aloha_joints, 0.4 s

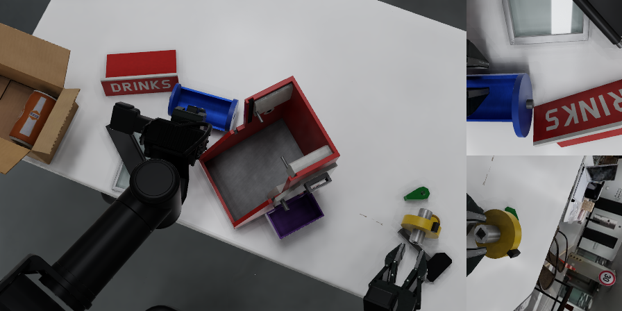R joints -44 -30 123 -67 -55 -37 -74, 425 -192 45, 97 -7 -24, 2 -92 39, 30. L joints -13 15 -18 -75 111 -22 49, 495 276 28, 49 7 -87, 86 13 49, 24. Camera 217 66 1075, 23 11 -97, 42 -91 0
[-0.227, 0.266, -0.315, -1.315, 1.940, -0.377, 0.849, 0.23, -0.770, -0.515, 2.144, -1.161, -0.954, -0.643, -1.288, 0.28]

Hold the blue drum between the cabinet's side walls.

[-0.264, 0.293, -0.385, -1.272, 2.007, -0.411, 0.812, 0.10, -0.770, -0.515, 2.144, -1.161, -0.953, -0.643, -1.288, 0.27]
